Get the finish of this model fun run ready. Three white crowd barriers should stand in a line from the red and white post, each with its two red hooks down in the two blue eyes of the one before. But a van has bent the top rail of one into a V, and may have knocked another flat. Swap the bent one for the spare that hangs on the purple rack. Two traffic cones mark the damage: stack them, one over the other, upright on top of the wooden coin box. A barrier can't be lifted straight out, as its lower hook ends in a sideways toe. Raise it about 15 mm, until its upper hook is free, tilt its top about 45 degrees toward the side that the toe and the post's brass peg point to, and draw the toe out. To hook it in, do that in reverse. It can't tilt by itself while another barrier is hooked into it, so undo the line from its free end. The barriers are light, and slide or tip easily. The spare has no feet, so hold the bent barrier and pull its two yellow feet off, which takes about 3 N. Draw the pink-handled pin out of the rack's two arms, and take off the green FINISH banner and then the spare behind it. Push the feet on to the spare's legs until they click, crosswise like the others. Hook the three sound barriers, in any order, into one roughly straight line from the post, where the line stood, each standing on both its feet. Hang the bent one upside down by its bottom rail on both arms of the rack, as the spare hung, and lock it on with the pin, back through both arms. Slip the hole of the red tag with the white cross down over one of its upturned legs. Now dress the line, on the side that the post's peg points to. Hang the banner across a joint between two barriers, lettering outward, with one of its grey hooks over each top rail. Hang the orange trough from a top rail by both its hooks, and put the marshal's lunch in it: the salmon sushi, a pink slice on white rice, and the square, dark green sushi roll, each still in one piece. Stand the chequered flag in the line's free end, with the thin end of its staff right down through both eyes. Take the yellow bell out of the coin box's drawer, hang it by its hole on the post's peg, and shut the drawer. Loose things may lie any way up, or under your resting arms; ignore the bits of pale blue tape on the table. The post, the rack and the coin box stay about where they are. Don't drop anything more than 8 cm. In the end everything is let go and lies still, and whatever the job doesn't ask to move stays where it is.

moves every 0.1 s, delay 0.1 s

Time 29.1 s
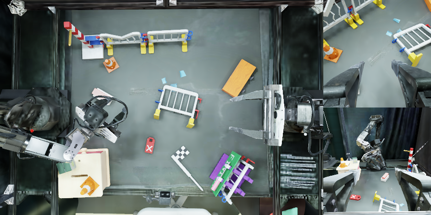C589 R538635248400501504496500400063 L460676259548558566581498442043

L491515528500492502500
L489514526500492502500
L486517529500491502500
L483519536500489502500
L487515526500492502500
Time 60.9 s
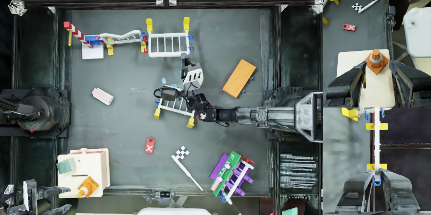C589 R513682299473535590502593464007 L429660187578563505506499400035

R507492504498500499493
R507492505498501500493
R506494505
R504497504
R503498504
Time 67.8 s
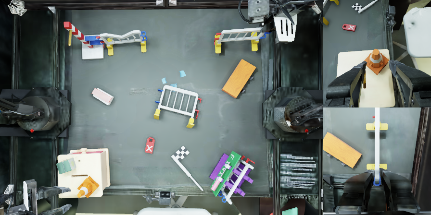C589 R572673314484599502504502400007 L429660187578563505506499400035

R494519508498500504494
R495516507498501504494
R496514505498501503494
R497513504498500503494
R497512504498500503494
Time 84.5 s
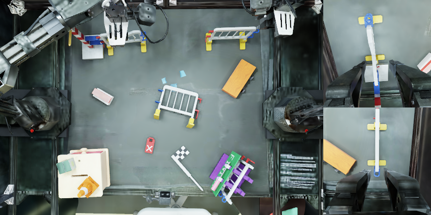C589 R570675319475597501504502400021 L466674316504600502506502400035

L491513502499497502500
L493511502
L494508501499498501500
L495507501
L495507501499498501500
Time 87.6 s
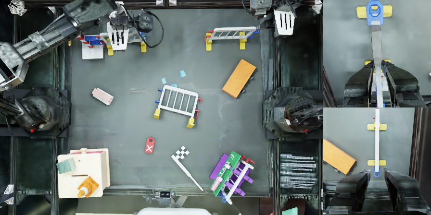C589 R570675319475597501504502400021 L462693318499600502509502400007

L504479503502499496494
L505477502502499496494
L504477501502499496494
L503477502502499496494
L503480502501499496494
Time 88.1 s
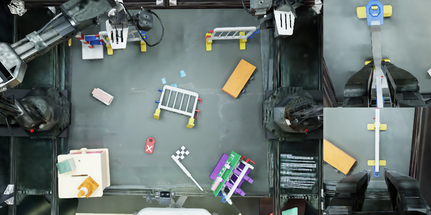C589 R570675319475597501504502400021 L462690318499600502509502400007

L504483501501499496494
L503488500501499497494
L503491499
L503492499
L503492498
L503492498
L503492498
L503492498
L502492498
L503491498
L503492498
L503492498
L503492498
L503487500
L502483502502500498494
L502483502502500497494
L503485501502500497494
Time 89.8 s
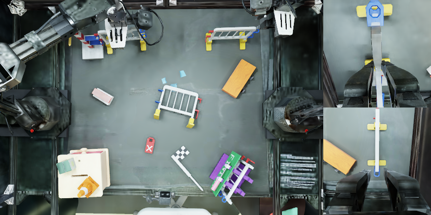C589 R570675319475597501504502400021 L462688318498600502509502400007

L503488500501499497494
L502491500
L502492500501500498494
L502492499
L502492499
L503492499
L503492499
L502492499
L503492499
L503492499
L502492500
L503492499
L502490496505500498494
L502489493509500499494
L502490491513500499494
L502491491513501500494
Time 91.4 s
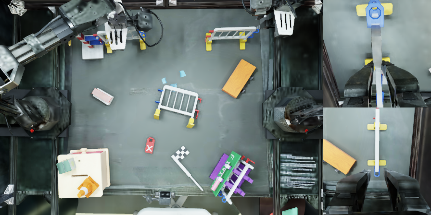C589 R570675319475597501504502400021 L461687318496599510510511401007

L502492491514501500494
L502493491515501500494
L502493490516500499494
L503493490517501498494
L502494490517501499494
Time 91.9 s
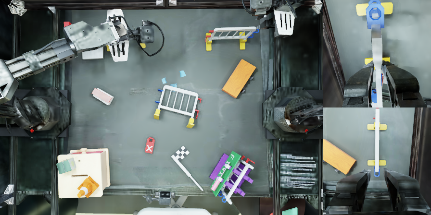C589 R570675319475597501504502400021 L461687315494595530509531405007

L502495490517501499494
L502497491517501500494
L501500491517501500494
L501500492517501500494
L501499493517501500494
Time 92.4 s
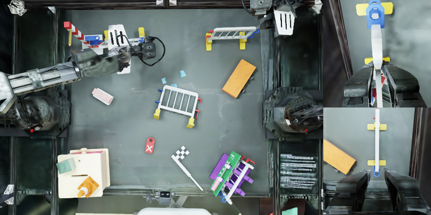C589 R570675319475597501504502400021 L462687312492584554508554416007

L501499493517501501494
L500500493517502502494
L501500493517502501494
L501500493517501501494
L502500493518501501494
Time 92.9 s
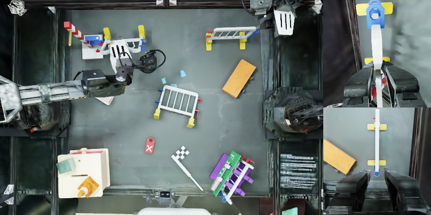C589 R570675319475597501504502400021 L462687309491568573507574433007

L501500493518502501494
L501499494518502501494
L501499494518502502494
L500498495518501502494
L501498495518501501494
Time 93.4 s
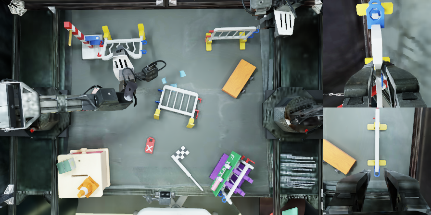C589 R570675319475597501504502400021 L462688307490546588505589454007

L503491495515501500494
L505483495512501499494
L509473497502501497494
L511469499494499495494
L508474500494499494494
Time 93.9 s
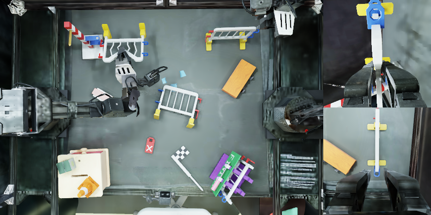C589 R570675319475597501504502400021 L465684305491533594502594467007

L503483501497498494494
L499493501499499498494
L498497500
L498497500
L498496500
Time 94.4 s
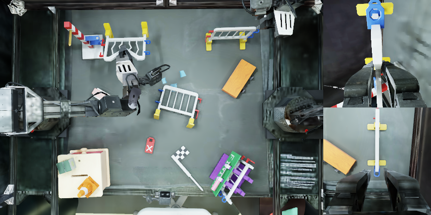C589 R570675319475597501504502400021 L466681305492538592503593463007

L498496500
L498496500
L498496500
L498496500
L498496500
L498496500
L497496500
L498496500
L498496500
L498496500
L498496500
L498496500
L498496500
L498496500
L498496500
L498496501
L498497500
L498497500
L498497500
L498497500
L498497501
L498497500
L498497500
L512483497
L527470494499500498494
L538456488496500497494
L541451482494500497494
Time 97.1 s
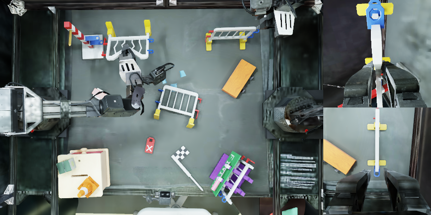C589 R570675319475597501504502400021 L471675304491539592504592461007

L539451473490501497494
L537455466487503497494
L530472461485505498494
L524488458485506499494
L518497461486506499494
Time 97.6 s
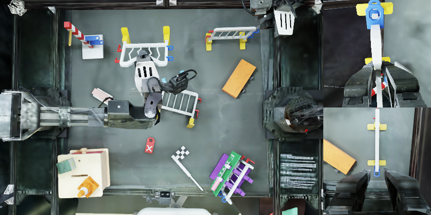C589 R570675319475597501504502400021 L486660293494554584503584446007

L514505462487507500494
L511511462487507500494
L510515460487506500494
L508510471491505499494
L507510470491505500494
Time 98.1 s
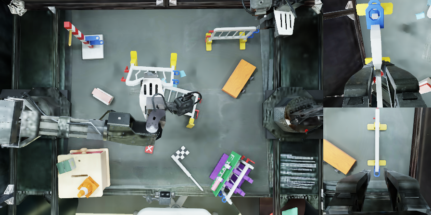C589 R570675319475597501504502400021 L490664277499569572497572431007

L505511467490506500494
L506513460488507500494
L505509469492506500494
L503509469492506501494
L502511466490506501494
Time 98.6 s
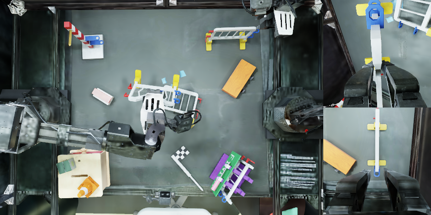C589 R570675319475597501504502400021 L491670264503578562491562422007

L501513459488506501494
L502510468492505501494
L500509468492505501494
L498510465490506502494
L498511457488507502494
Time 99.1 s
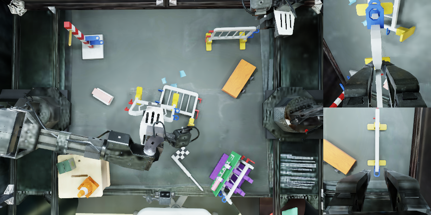C589 R570675319475597501504502400021 L491675251504586550486550415007

L498507468491505501494
L497507467492505501494
L495508464490505502494
L494509458489507502494
L496507467492506501494
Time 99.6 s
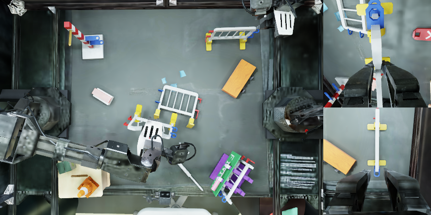C589 R570675319475597501504502400021 L489679237505593537479537410007

L494507467492505502494
L491508464490505503494
L489508458489506503494
L492505467492505502494
L491505467492505502494
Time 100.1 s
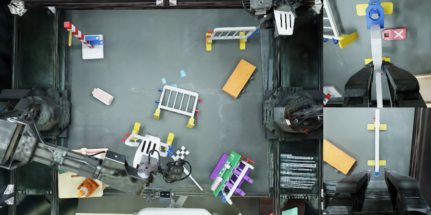C589 R570675319475597501504502400021 L486682222504597524473524407007

L489505466491505503494
L489505464490505503494
L489504467491505502494
L491503473493505502494
L492503478494504502494
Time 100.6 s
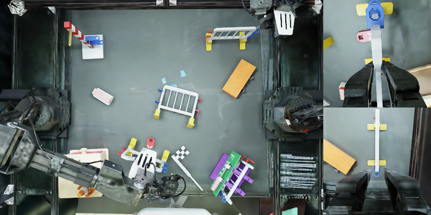C589 R570675319475597501504502400021 L483684210502599513467512406007

L493502482495503501494
L494501483496503501494
L494501485496503501494
L494501487497503501494
L495501488497502501494
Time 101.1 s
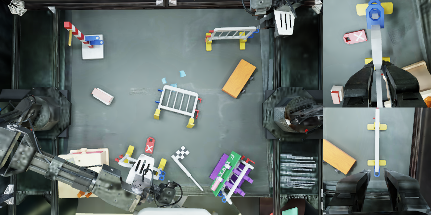C589 R570675319475597501504502400021 L480685204500600507465507407007

L496501490497502501494
L498501492
L499501495
L498501496
L498502499
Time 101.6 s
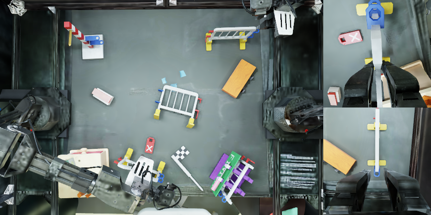C589 R570675319475597501504502400021 L480685202499600505464505407007

L497501499
L498500498
L499498498
L499498498
L499498497
L499497497
L500497497
L500497498
L499497497
L498504497499501500494
L496509496
